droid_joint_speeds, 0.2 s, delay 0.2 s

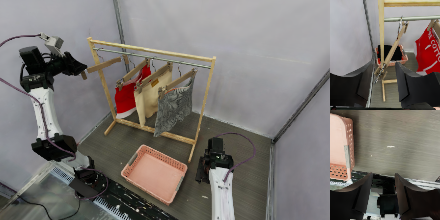R joints 15 68 65 -72 1 6, 196 -250 176, 27 5 -96, 16 -99 -1, 50. L joints 49 75 110 -41 49 2, 299 462 521, 100 1 -6, 1 -100 2, 49. Camera -139 -221 909, 63 33 -71, 46 -89 -1

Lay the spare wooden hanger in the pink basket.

[0.00, 0.00, 0.00, 0.00, 0.00, -0.02, 0.44, -0.24, 0.34, 0.34, -0.25, -0.02, 0.16, 0.55]
